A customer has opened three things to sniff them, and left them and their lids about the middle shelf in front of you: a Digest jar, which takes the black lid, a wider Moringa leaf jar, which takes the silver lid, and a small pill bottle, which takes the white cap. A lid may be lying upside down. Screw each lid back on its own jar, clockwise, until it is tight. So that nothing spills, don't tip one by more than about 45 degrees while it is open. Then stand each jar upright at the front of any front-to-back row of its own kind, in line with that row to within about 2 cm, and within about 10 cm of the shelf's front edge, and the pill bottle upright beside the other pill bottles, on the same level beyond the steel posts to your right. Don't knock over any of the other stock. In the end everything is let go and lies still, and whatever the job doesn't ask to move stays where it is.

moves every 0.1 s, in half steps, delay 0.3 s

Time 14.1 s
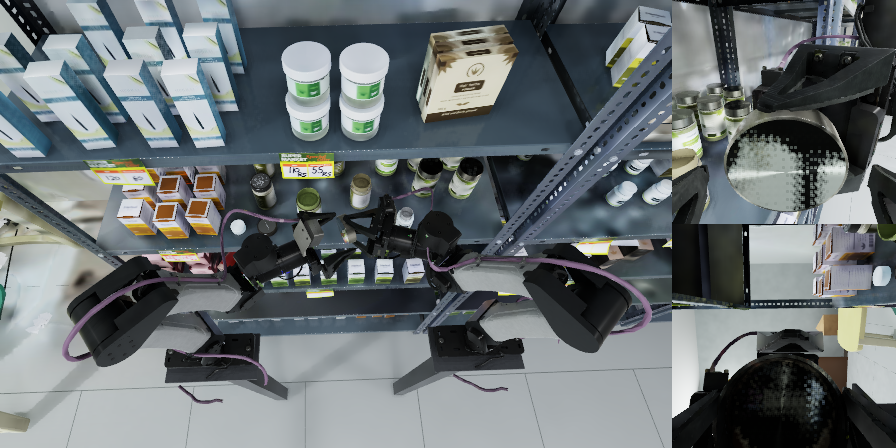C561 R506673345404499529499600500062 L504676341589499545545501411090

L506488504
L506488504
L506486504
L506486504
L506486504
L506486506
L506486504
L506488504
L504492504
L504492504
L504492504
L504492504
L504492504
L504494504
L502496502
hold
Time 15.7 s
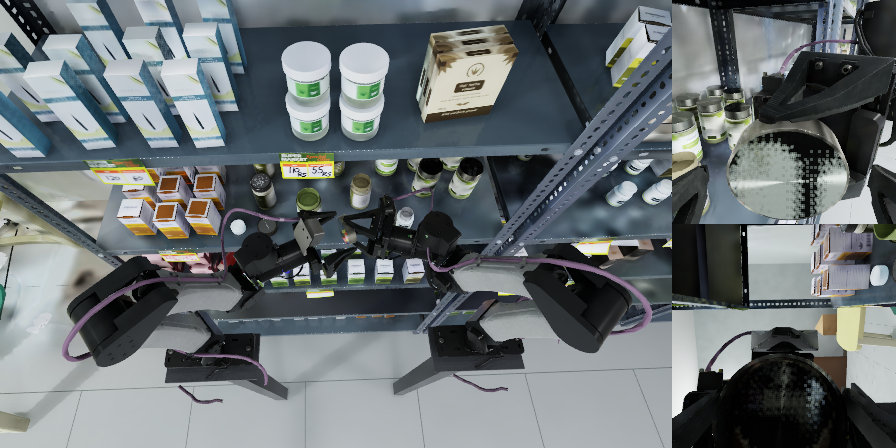C561 R506673345404499529499600500062 L504675342589498545545501411090

hold
L502498500502500500460
L502498500502500500460
L502498500502500500478
L500498500502500500487
L500498502502500500487
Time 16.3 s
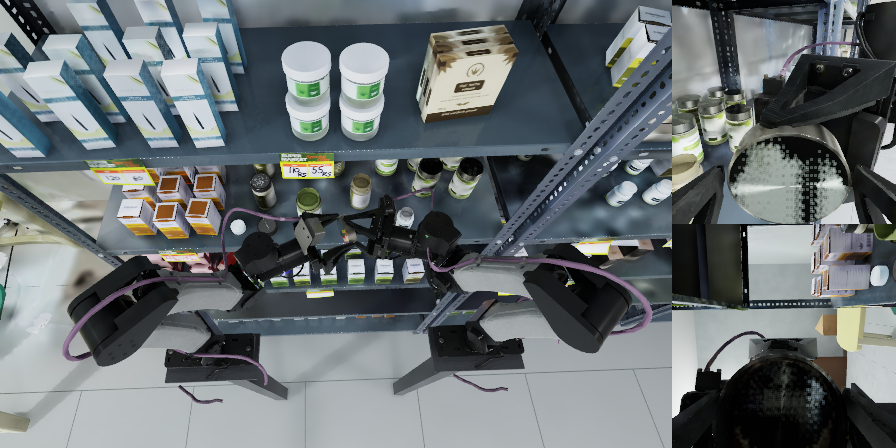C561 R506673345404499529499600500062 L504675342589498545545502411067

L502498500502500500487
L502498500
L500498500
L502498500
hold
R500500500500500500518
R500500500500500500518
R500500500500500500513
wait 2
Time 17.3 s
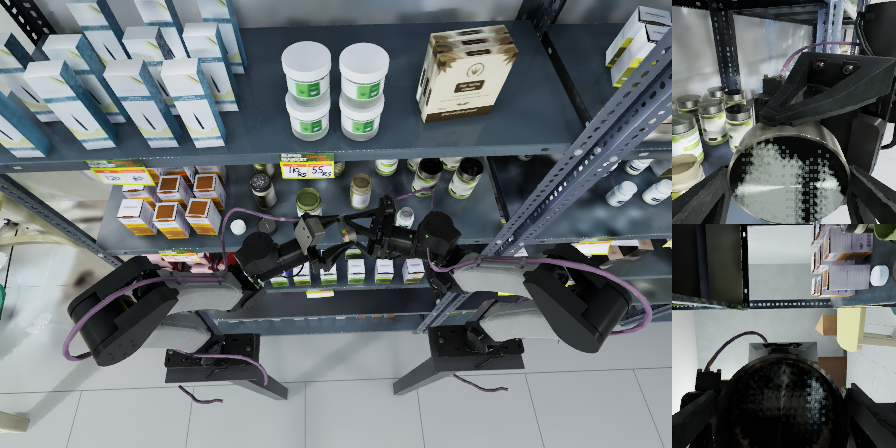C561 R506673345404499529499600500072 L504675342589498545545502411063

hold
R508500499 L490498499496498504490
R516500495 L482500497491496509490
R533506492504502496500 L456504491476488527490
R543512491508506495500 L433510490465480542490
R520538503529520482500 L413528486450474561490
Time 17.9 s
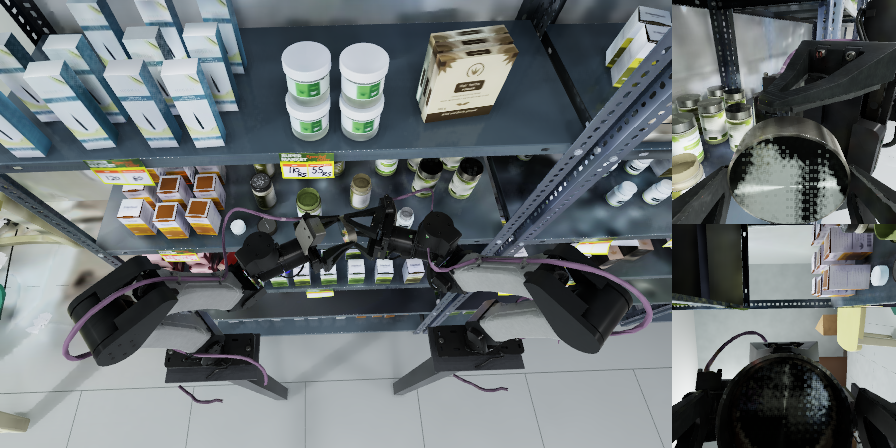C561 R506673345404499529499600500078 L504675342589499545545502411063

R491562517550534469500 L399566486435470578490
R461582540571550452509 L387606483422468593490
R452582561588564443509 L371620474415468601490
R451566579600570436507 L358608463415470601490
R450542593608574433500 L353592453418472597490
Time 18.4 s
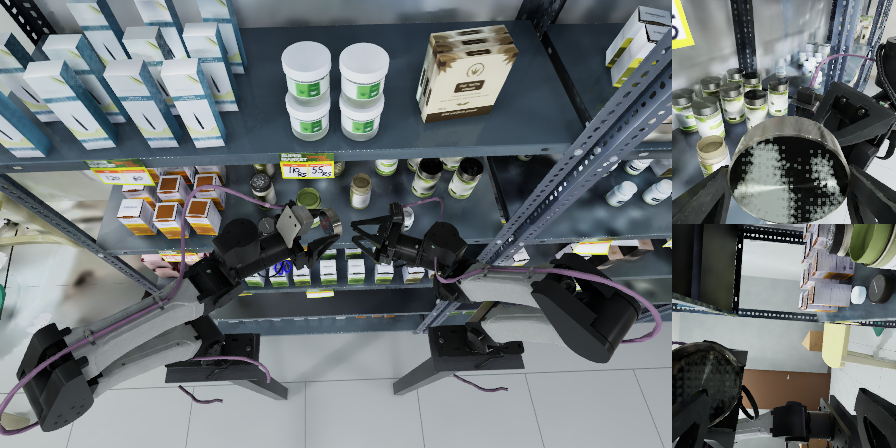C561 R509680344408504538509599512080 L494664339583520553554499416063

R450522597607572429500 L355588447420476591490
R454526591599572420500 L360584439422480585490
R465538582586572411500 L382566440436484568490
R469554574574570403500 L405546444449490553490
R484550557553558415500 L435530454466494534490
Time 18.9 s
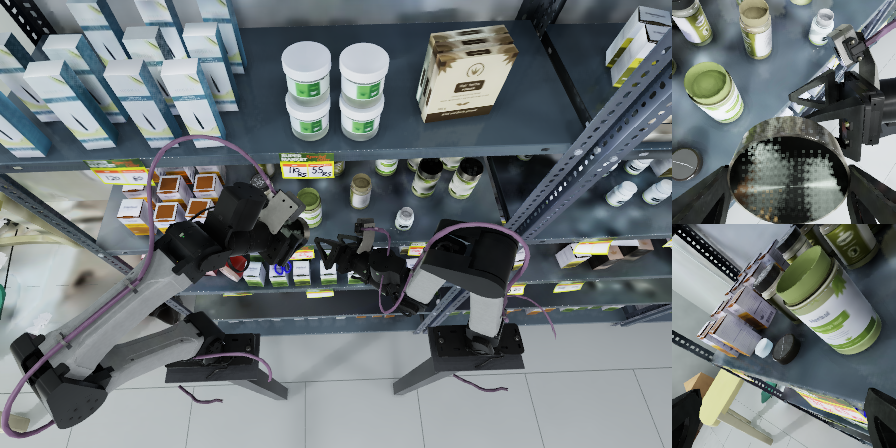C561 R494700352430514570560565547088 L474672338548576544569498428063

R497544542539548428500 L456520465479496521490
R513530523521532451500 L470512474487496511490
R511522511512520469500 L477508483492496507490
R510518503505510480500 L481506487494496506490
R502518500503504488500 L483504487494496504490
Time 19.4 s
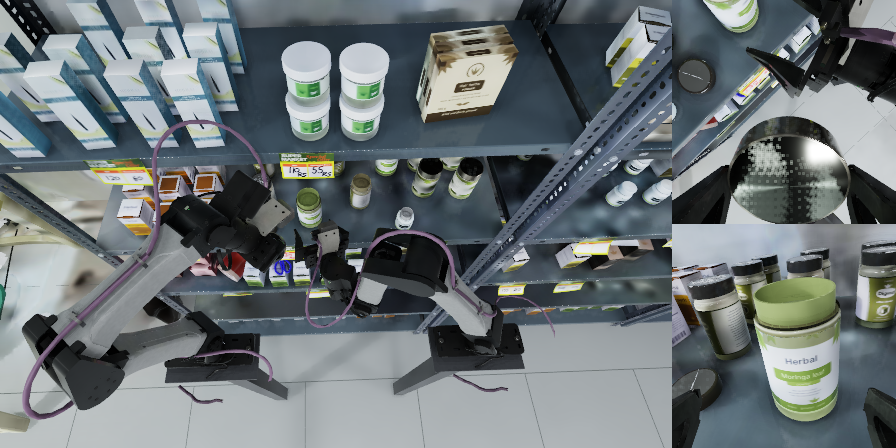C561 R484707362463506593592510537088 L463677332524593526573500432063

R498518498501502492500 L485504489494496504490
R496518498498500494500 L485504489494496504490
R494518498 L485504489494496504490
R494518498 L485504489496496504490
R494518498 L487504489496496504490
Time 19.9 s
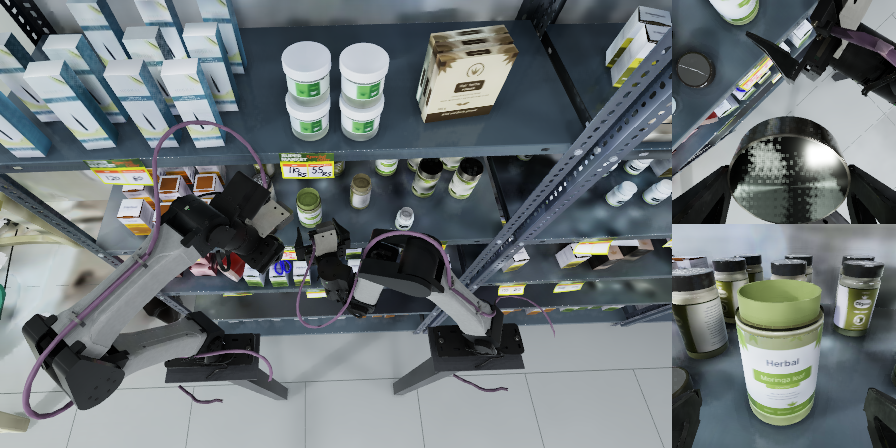C561 R486707363469506595595500531088 L462678332523594525573500432063

R494516498 L489502491
R494516498 L489502491
R494516498 L491502491
R494514498 L491502491
R494514498 L491502491
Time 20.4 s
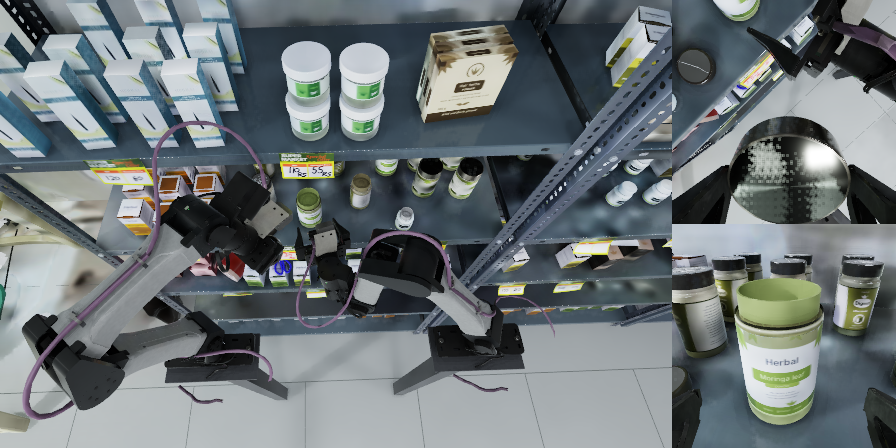C561 R486708363469506595595500531088 L461678331522594525573501432063

R494514498 L491502491
R494514498 L491502491
R494514498 L492502494
R496512498 L492500496
R498508498 L494502498
L496502498
hold
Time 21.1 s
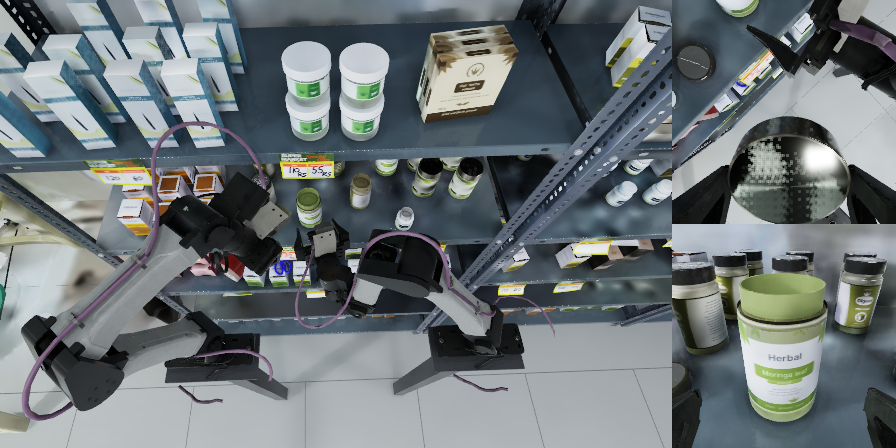C561 R486709363469507595595499531088 L461678331522595524573501432063

hold
R498504506
R495504514
R492508532
R487510547
R484514559
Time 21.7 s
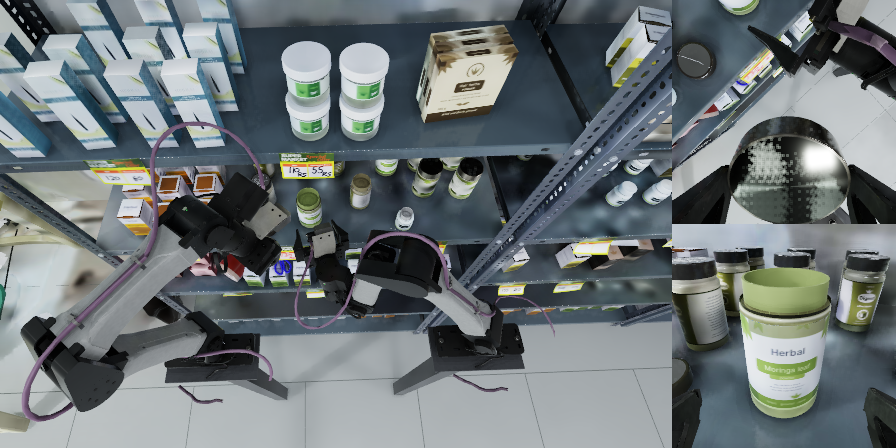C561 R485710363469507595595498531088 L460678330521595524574501432063

R484518563
R482518555
R483518547500494496500
R486514535500494496500
R488510525500494496500
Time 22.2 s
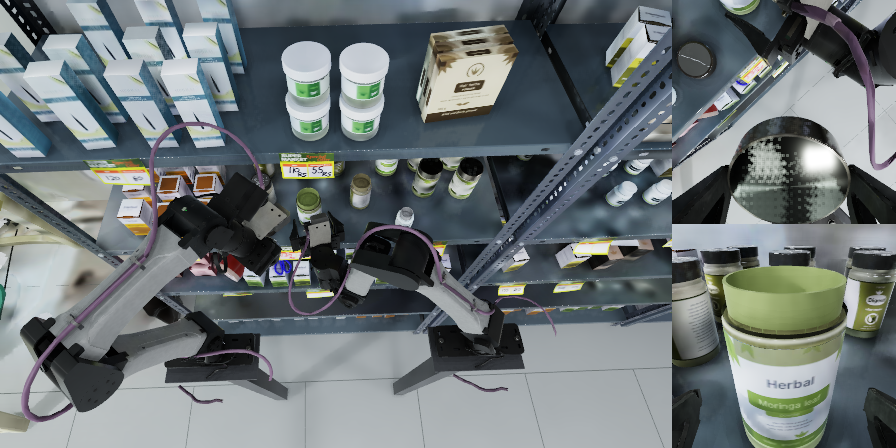C561 R482712372471506595596500529088 L460678330521595524574501433063

R493506516
R495502510
R497502508
R500502506
R499502508
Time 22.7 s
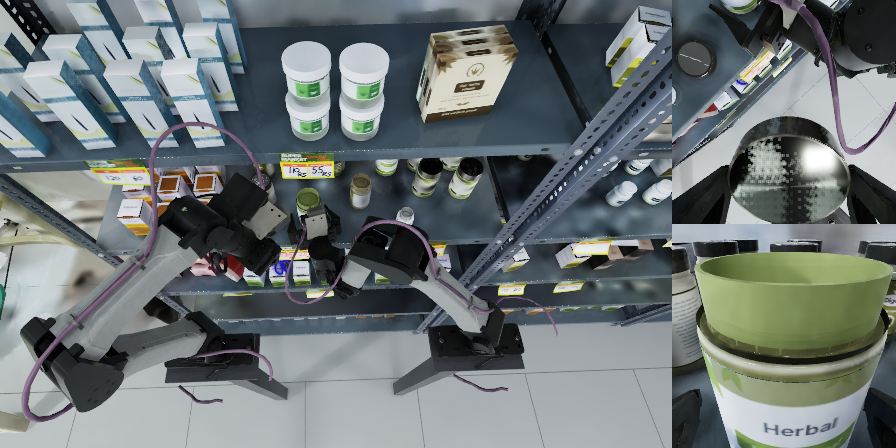C561 R480714377470506595595499530088 L460678330521595524574501433063

R501502508
R499500508
R502500506
R502500506
R502500506
R502500506
R502500506
R502500506
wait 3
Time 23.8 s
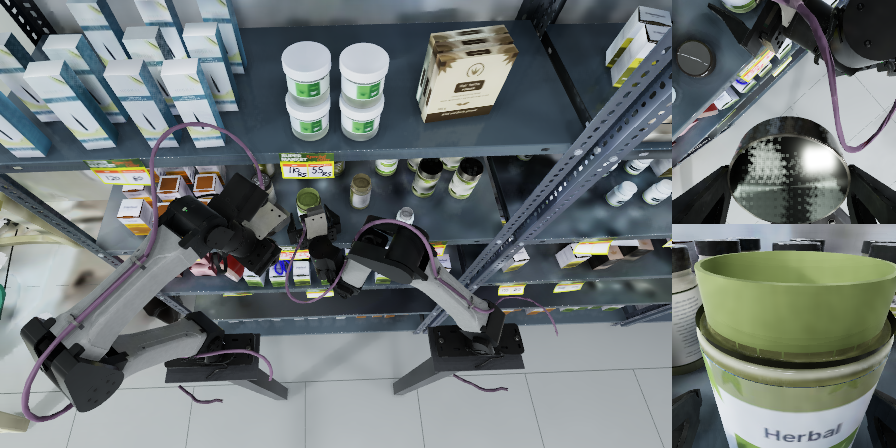C561 R480714378469507595595499531088 L460678330521595524574501433063

hold
hold
hold
hold
R500500500500502500463
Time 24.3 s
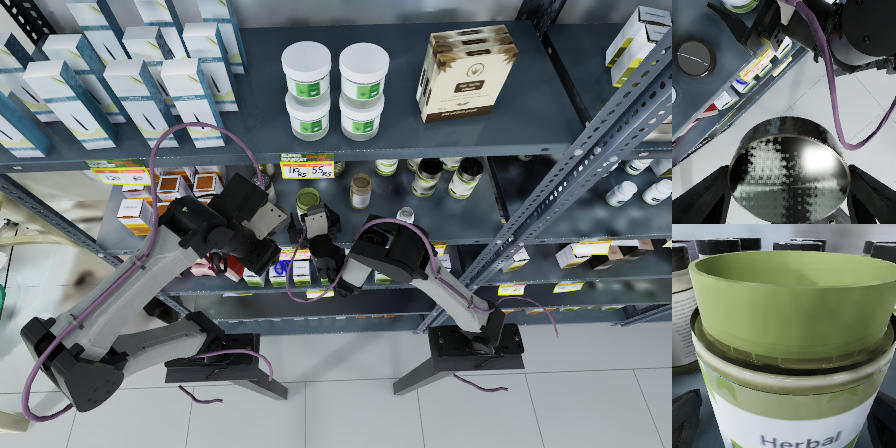C561 R480714378468507595595498532088 L460678330521595524574501433063

R500500500500502500463
R500500500500500500480
R500500500500500502486
R500500500500500502486
R500500500500500502486
R500494496
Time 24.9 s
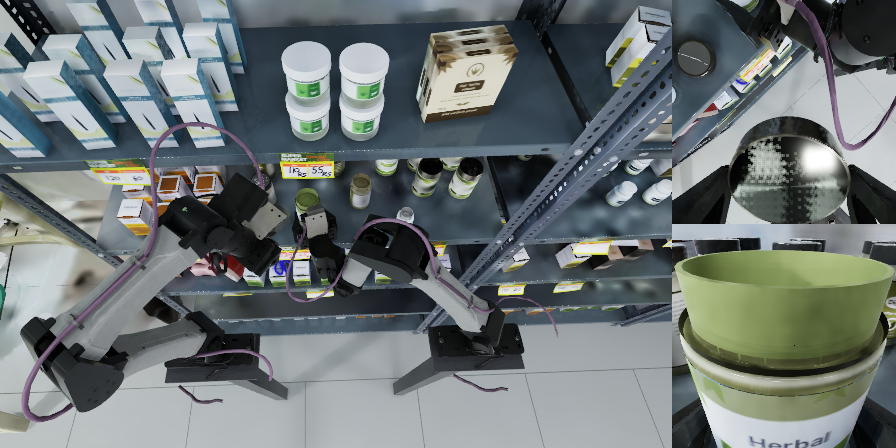C561 R480714378469507595595498532066 L460678330521595524574501433063

R501488492
R507472478500494498490
R514456465498488494490
R530446442497468482490
R533438424498450474490
R534436408500428472490
R528432402502414474490
R528434400503406478490 L514500501500504500490
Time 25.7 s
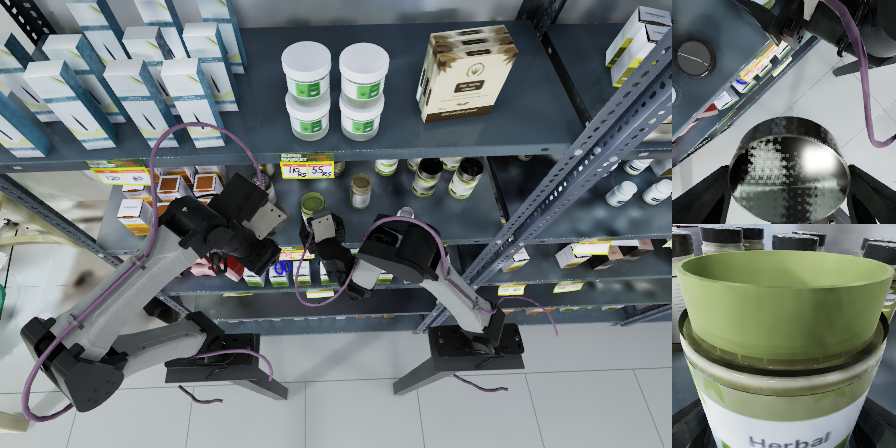C561 R486713373462514591591491539066 L460678330521595524574501433063

R527438393503400482490 L530500502500508500490
R521444387503396488490 L572500503500516500490
R520452381503394492490 L610498507500524498490
R511464394502410498490 L639490515502528494490
R506474406502426500490 L649484520505528490490
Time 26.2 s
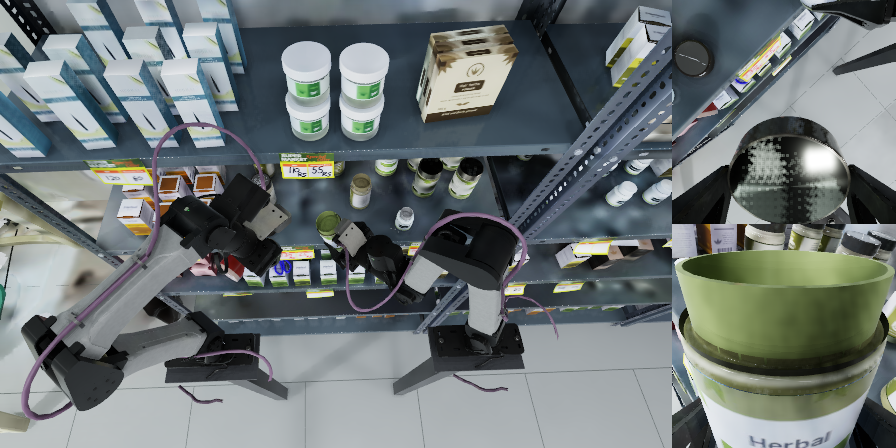C561 R499706356428530563559478578066 L461679330520595523573501431063

R496482430502450502490 L625484518507522490490
R493482451504468504490 L597484514507516490490
R492478473506482506490 L558486510504508492490
R493474486506488506490 L536488506504504494490
R495474492505492508490 L524490506504502494490
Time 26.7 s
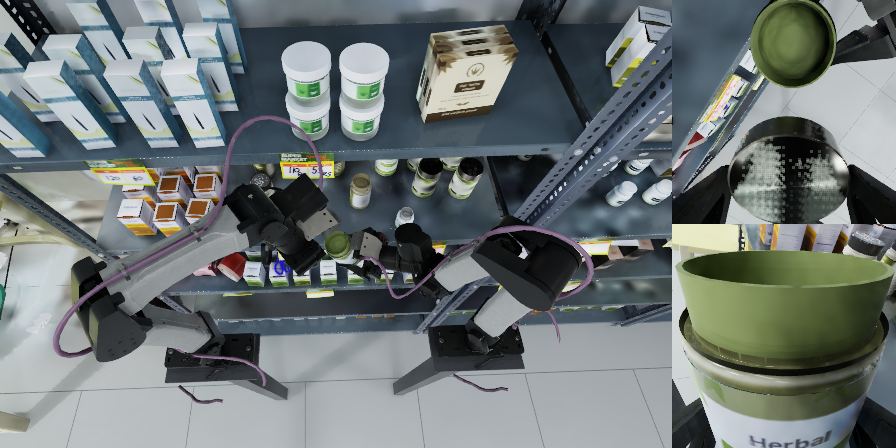C561 R504703342410535527521479595066 L484680331523596517558500419063

R494472494505494508490 L520490503
R494468498507496508490 L520492505
R494468498507496508490 L520492503
R494468498507496508490 L520492503
R492468499507496510490 L518492503
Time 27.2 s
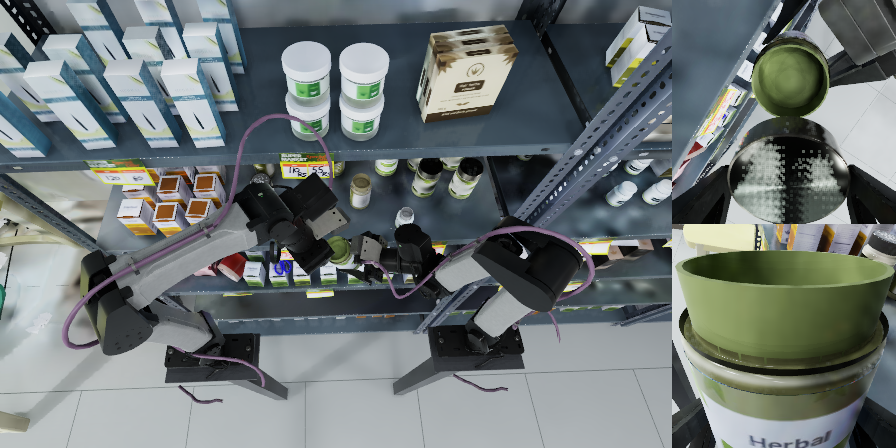C561 R504704340409536523516480597066 L487679331525595517556500417063

R492468499507496510490 L518492503
R492468499507496510490 L518492503
R492468499507496510490 L518492503
R492468499507496510490 L518492503
R492468499507496510490 L518492503
R494468502507498510490 L516492505
R494470502507498508490 L512494505
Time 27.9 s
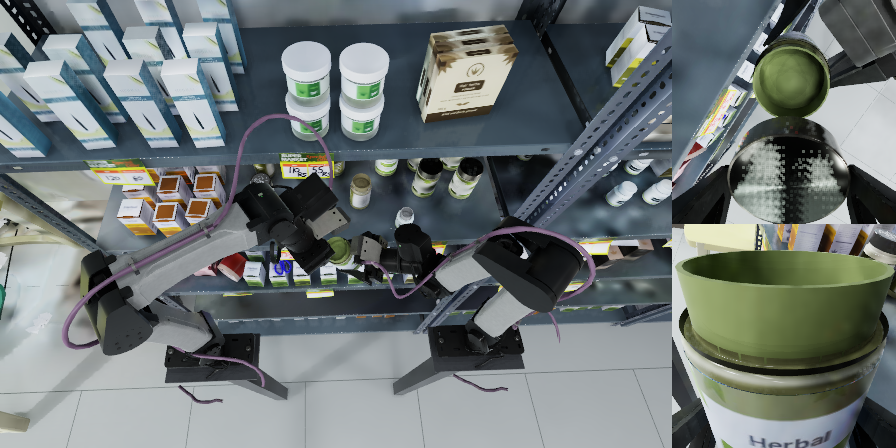C561 R504704339409536522516480597066 L487679331525595517556500417063

R496478502506500506490 L508498503
R498488502 L504500500
R498490502 L504500500
R498492502
R498492502
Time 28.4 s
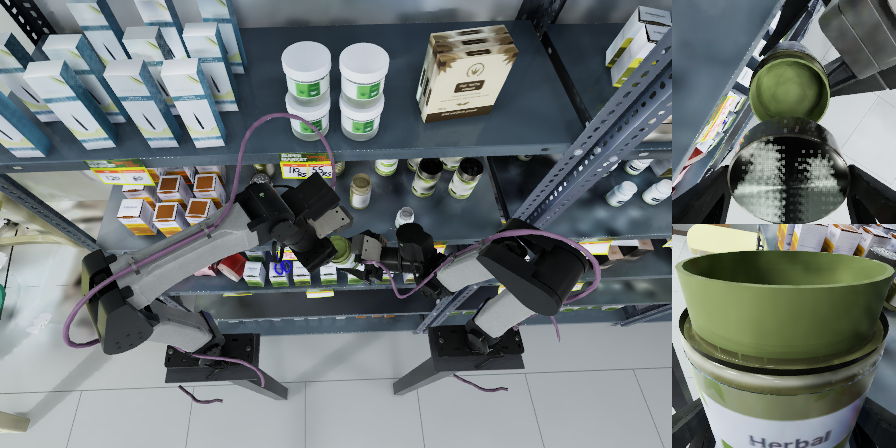C561 R503701339408533522515478596066 L489678332527595518556500417063

R498492502
R498492502
R498492502
R498492502
R498494500
R498496500
R500496500
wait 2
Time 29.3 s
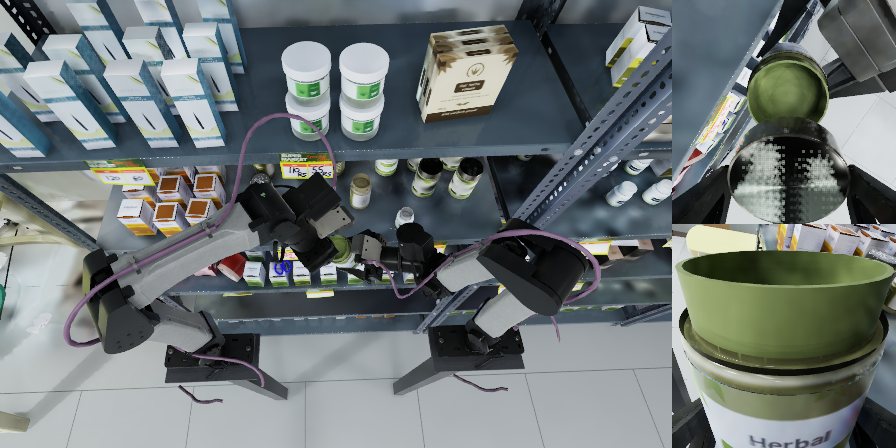C561 R503701339408532522515478596066 L490679332527595518556500417063

hold
L506502504
L511504509
L525510518
L535514524502500496490
L535512524
L529508520
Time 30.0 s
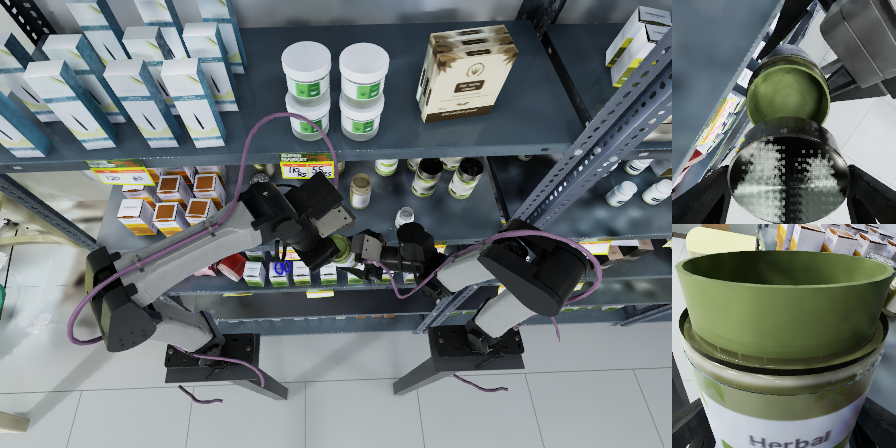C561 R503700339408531522515477596066 L491679332526595518556500417063

L519502513
L511498509
L504498502
hold
hold
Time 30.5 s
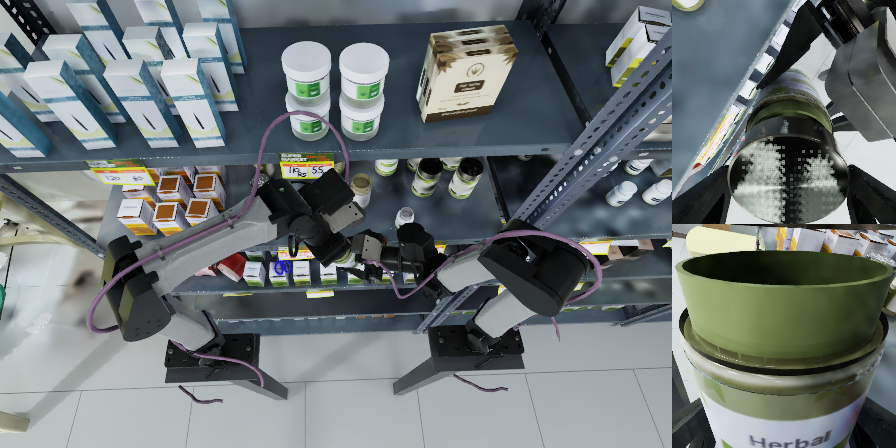C561 R503700339408531522515477596066 L496681336527594519556500417063

hold
L500502500
L502504500
L502508500498500502490
L504512500
L504518500496500506490
L506518502496500506490
L506518502496500506490
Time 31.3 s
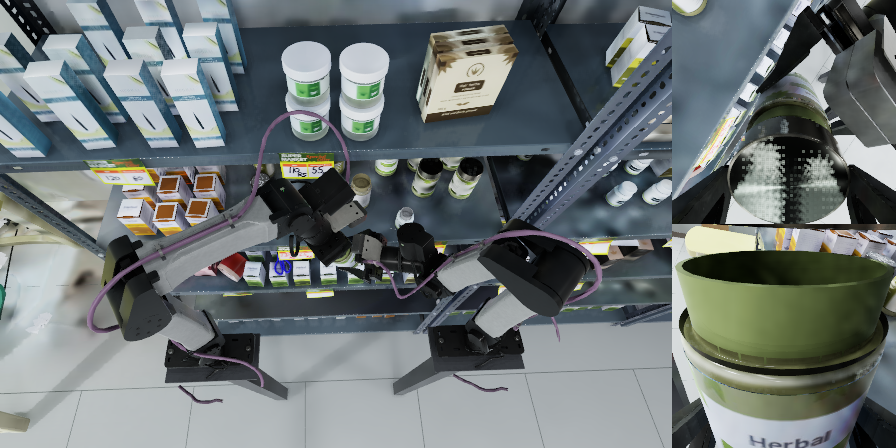C561 R503700339408532522516477596066 L497681337528594519556500417063

L504516502496500506490
L502512500
L502508500
L500504498
hold
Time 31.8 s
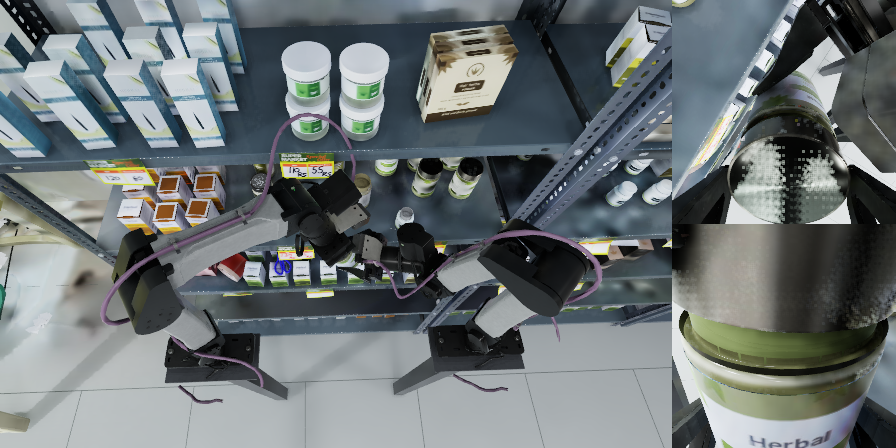C561 R503700340408532523516477596066 L498685337524596517556500417063

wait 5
R496484504506498506490 L490512501
R492466507513498513490 L480522507
R490468505511498513490 L480520507502506502490
R488466505511498513490 L480518503504516506490
R485462509513498513490 L480514503511544513490
R487462509513498513490 L480514501519570517490
R487462509513498513490 L480514501525590522490
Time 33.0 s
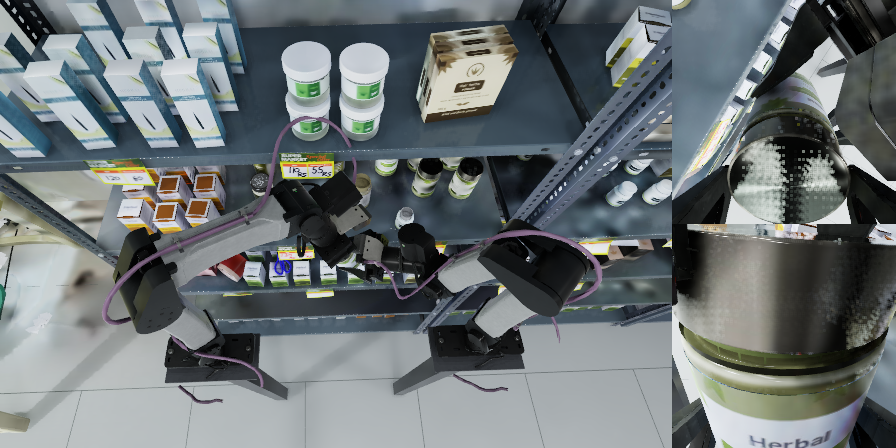C561 R504701340408532523516477596066 L499686337526595517554500416063

R487462509513498513490 L480514501527602524490
R486462505511496513490 L478514497530612526490
R500500500500500500490 L500500500500500500490
R500500500500500500490 L500500500500500500490
R498502496 L496502496
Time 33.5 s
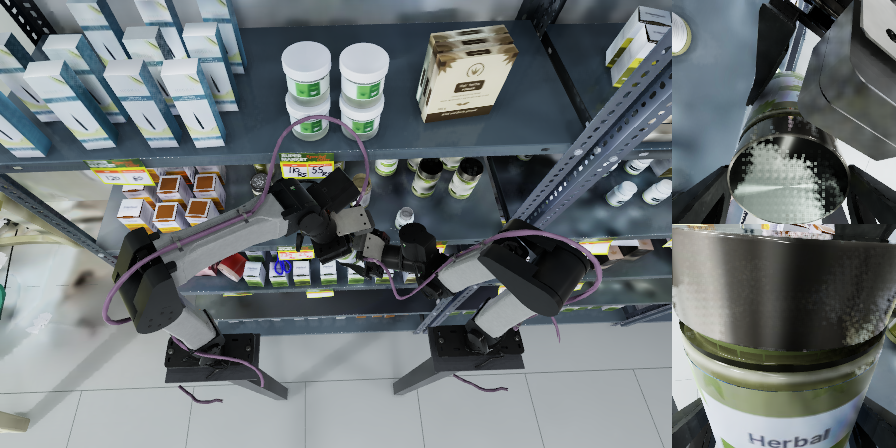C561 R505700343410531530522473594066 L499686341528594519527512404063

hold
hold
L496502500494486498490
L496502500490472495490
L498502500490474495514
L498502500492480497514
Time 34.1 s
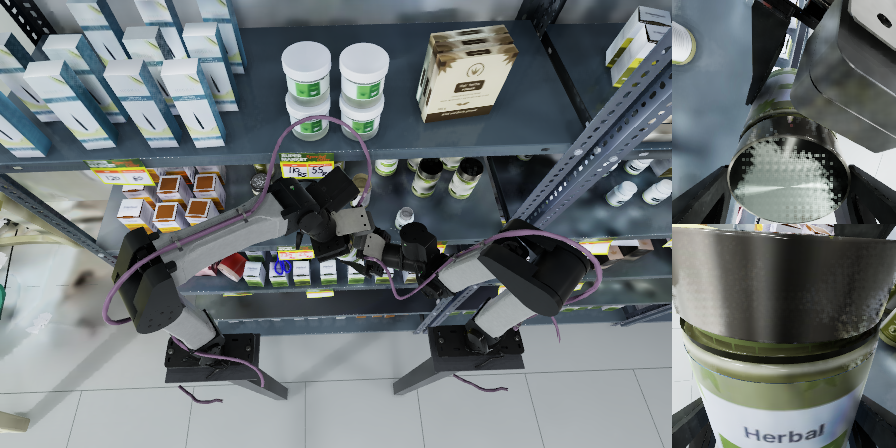C561 R505700343410530531523473593066 L499686341528594520524514404063

L498502500496490498511
L498500500498494500500
R502504502
R502504502
R502504502
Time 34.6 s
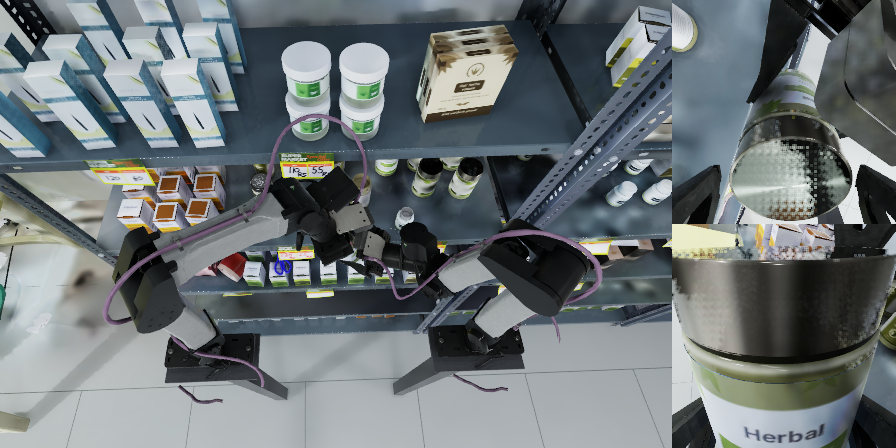C561 R505699343409529531523472593066 L499686341528594520534510406076

R502504502
R502504502
R502504502
R502504502
R502504502
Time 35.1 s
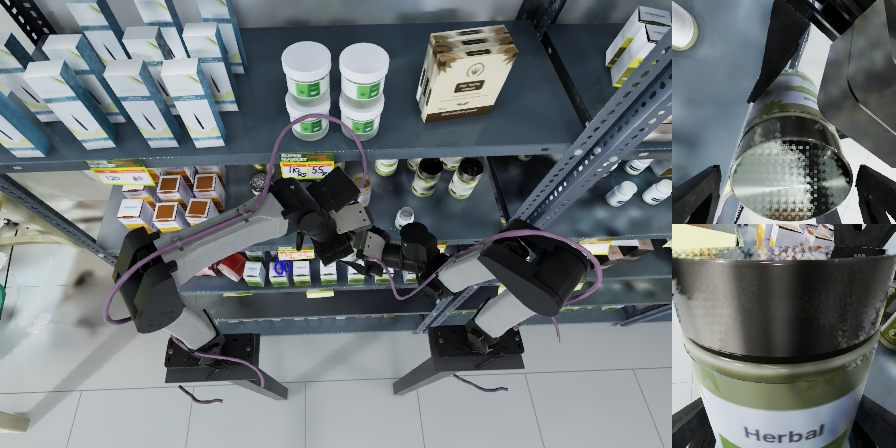C561 R505699343409529531522472593066 L499686341528594520535509407076

R502504502
R502504502
hold
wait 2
L500506500498500500500
L500512502498500502500
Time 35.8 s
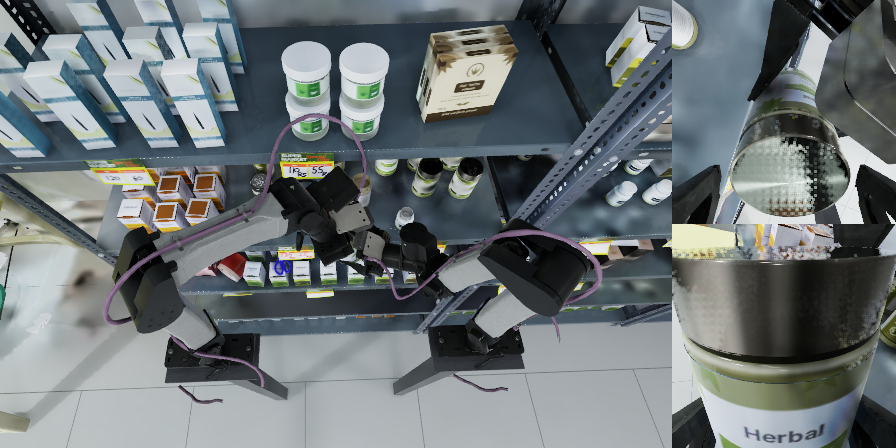C561 R505700343410530531523472593066 L499686341528594520535509407076

L500512502
L500510502
L500506502
L500504502
L500504502
L500504502
L500504502
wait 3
L500502500500500500474
L500502500500500500474
L500502500500500500485
L500502500500500500487
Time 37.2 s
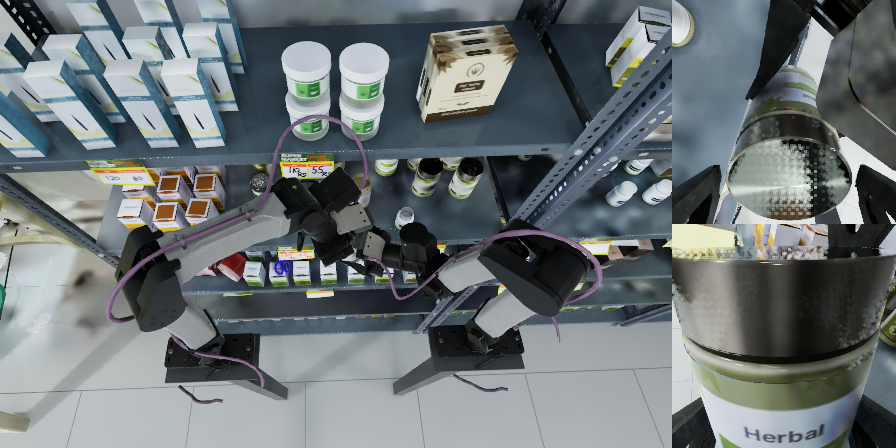C561 R505700343410530531523472593066 L499687341527595519535509407070

L500502500500500500487
L500502500500500500487
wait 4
R498494502502500502490 L498502502
R498488502504500504490 L494502504
R498488502 L496502502502508502490
R498488502 L496502502504516502490
R498488502 L496502502513546509490
R498488502 L496502502521572513490
R496488502 L496502502527592518490
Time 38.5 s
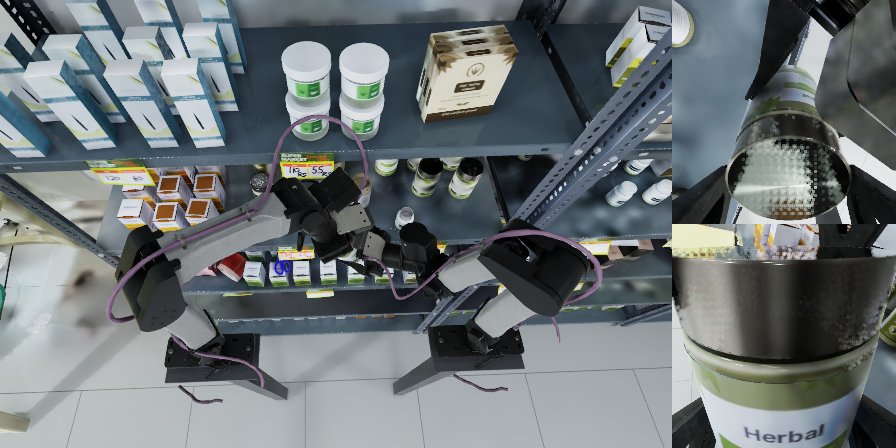C561 R505700343410530531523472593066 L499687341527595519534509406063

R496490502 L496502502531602520490
R496490502 L496502502533608520490
R496490500 L496502502533610522490
R496490500 L496502500533612522490
R496490498504496502490 L494504496533616524490
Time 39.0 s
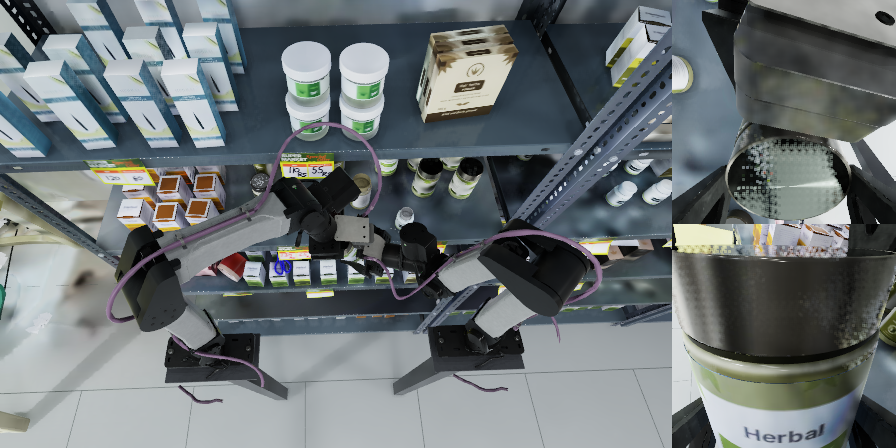C561 R505700344410530532524473593066 L499687342527594520490523403063

R494490496506494502490 L494504494531618524490
R494490494506494502490 L493504492532620526490
R493492492508492501490 L491506487532622528490
R493492488508490501490 L491506483532624530490
R491494485508488501490 L487508483522596525490
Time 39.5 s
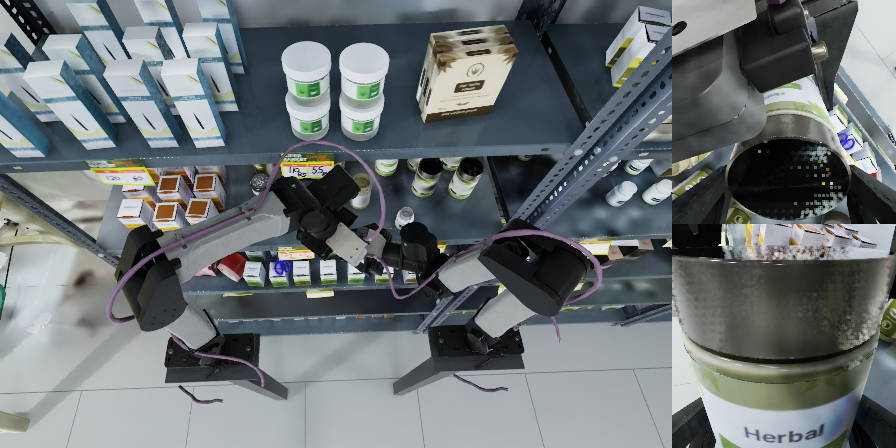C561 R505699345411530535528475593066 L500686345530593522435537434063

R500500500500500500490 L500500500500500500490
R500500500500500500490 L500500500500500500490
L498502496
L498502496
L496502496
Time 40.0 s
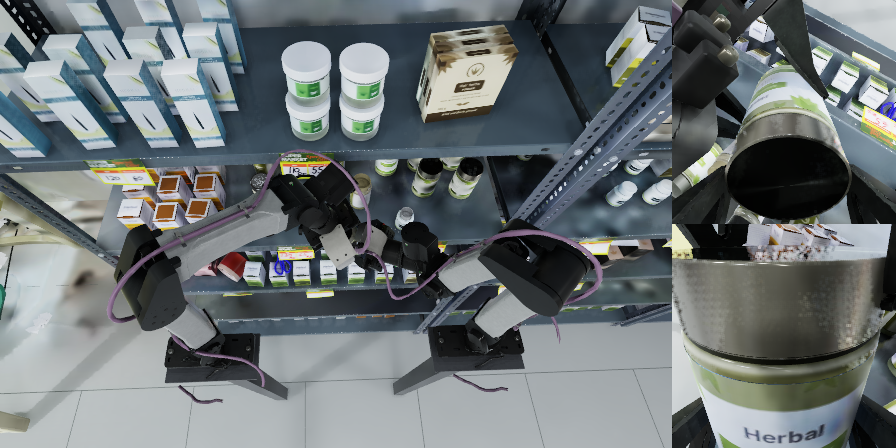C561 R507698348414528542533470589066 L501685348533591524417540463063

R502506500 L494496494498500502514
R504512502 L492490494498500502509
R506518504 L487472489498500502515
R508526503 L481454485498500502507
R510526501 L477440483500500500507
